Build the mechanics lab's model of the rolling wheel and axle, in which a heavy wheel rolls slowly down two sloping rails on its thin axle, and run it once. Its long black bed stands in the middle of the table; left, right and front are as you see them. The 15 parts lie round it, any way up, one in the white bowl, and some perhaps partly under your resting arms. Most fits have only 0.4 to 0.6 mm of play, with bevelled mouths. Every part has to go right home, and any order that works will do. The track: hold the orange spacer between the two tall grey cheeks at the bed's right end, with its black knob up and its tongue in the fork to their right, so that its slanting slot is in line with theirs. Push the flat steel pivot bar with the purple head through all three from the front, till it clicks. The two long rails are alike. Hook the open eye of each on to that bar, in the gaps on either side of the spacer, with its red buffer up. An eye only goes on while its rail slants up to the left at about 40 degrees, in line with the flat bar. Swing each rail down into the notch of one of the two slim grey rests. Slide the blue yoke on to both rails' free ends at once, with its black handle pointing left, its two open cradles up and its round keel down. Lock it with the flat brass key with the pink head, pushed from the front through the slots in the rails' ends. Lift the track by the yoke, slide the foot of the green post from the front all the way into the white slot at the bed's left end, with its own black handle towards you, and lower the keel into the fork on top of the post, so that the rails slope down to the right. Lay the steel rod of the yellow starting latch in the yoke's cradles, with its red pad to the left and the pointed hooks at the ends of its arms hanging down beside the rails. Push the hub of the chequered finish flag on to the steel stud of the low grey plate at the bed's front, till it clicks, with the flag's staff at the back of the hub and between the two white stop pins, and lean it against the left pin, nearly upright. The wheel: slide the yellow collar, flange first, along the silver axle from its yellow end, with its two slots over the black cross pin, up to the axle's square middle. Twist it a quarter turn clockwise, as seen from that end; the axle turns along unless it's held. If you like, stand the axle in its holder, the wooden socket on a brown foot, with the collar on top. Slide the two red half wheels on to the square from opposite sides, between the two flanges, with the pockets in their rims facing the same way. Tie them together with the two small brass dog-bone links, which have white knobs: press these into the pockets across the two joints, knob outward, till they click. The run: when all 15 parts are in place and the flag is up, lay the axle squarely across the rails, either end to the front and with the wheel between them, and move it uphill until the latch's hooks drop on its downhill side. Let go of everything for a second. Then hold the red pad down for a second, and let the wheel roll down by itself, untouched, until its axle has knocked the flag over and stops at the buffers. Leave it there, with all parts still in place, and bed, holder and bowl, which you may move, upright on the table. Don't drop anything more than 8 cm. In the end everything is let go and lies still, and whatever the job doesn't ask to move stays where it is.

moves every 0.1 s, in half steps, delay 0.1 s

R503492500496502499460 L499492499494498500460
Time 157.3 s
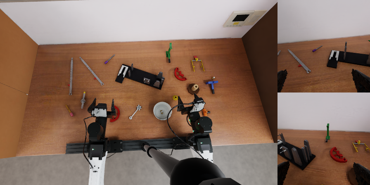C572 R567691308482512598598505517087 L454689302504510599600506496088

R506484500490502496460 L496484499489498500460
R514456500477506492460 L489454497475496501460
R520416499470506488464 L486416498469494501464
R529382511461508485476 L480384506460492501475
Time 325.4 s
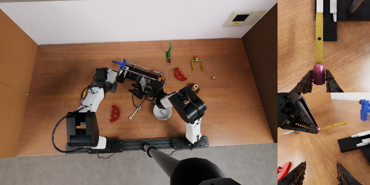C572 R487716328409526531538531587040 L460719334515589543594501465015

L511474538510502495490
L511474535510502495490
L509472534510502495490
L509474531510500495490
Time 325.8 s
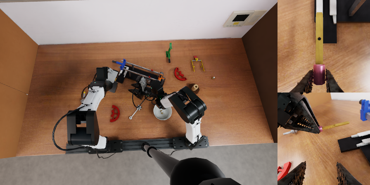C572 R487716328409526531538531587040 L460719335515589543594501465015

L509474531510500495490
L509474531510502495490
L508478524507502496490
L506488514
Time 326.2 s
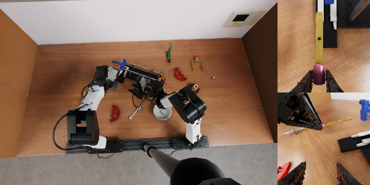C572 R487716328409526531538531587040 L460716339516587547593502465015

L504496504
hold
hold
hold
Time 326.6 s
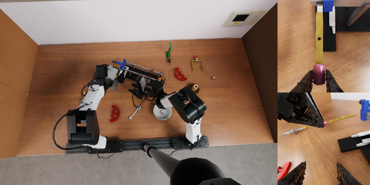C572 R487716328409526531538531587040 L461716339518587547593501464015

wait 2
L500500503
L500500506
L502500510
L503500511
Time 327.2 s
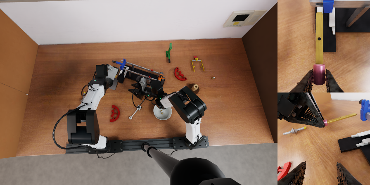C572 R487716328409526531538531587040 L461716340518586547593500464015

L503500511
L503500508
L503500506500498500490
L502502504
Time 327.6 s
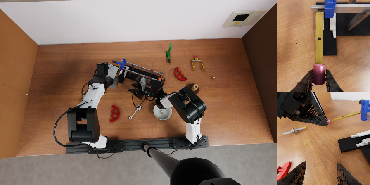C572 R487716328409526531538531587040 L462716342518586547593500464015

hold
hold
hold
hold
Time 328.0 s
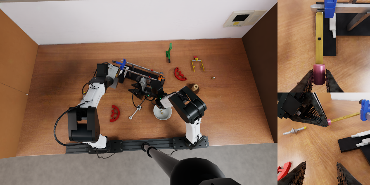C572 R487716328409526531538531587040 L462716342518586547593500464015

hold
L501498501
hold
L503500500
hold
L501502501
L503502503
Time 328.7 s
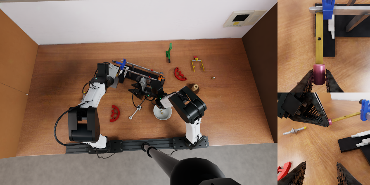C572 R487716328409526531538531587040 L463716342518586547594500465015

L503502506
L503500508
L505500510
L505500510
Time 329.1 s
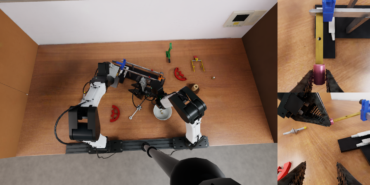C572 R487716328409526531538531587040 L463716343518586547594500465015

L503498508
L503498508
L502498504
hold
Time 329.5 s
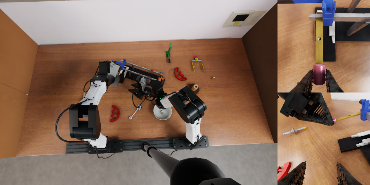C572 R487716328409526531538531587040 L464716345518586547594500465015

hold
hold
L496500502
L493502504
L497502509
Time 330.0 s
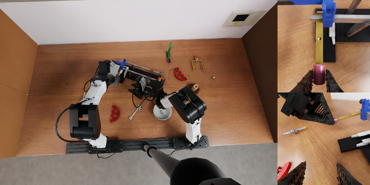C572 R487716328409526531538531587040 L464716345518586548594500465015

L503502511
L505500513
L506500514
L505502513
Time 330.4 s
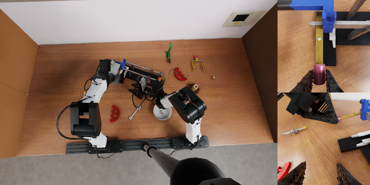C572 R487716328409526531538531587040 L464716348518586548593500464015

L503502514
L503502514
L505500515
L505500515
